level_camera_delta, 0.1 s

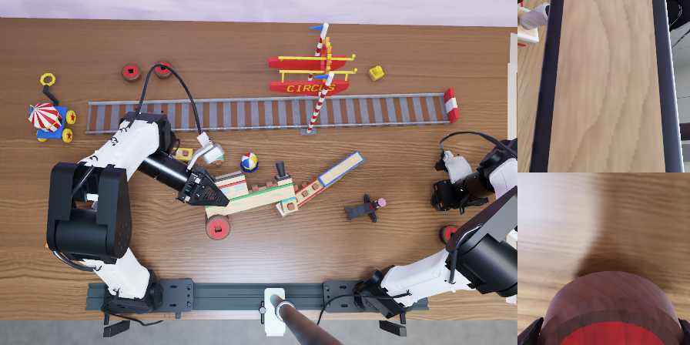R 484 876 187, 0 100 -2, 99 1 13, 51. L -59 756 161, 86 34 -39, 13 -87 -47, 31. Camera 912, 2 96 28, 100 -2 0

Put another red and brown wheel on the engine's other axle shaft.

R474454499512507487458 L500500500500500500469
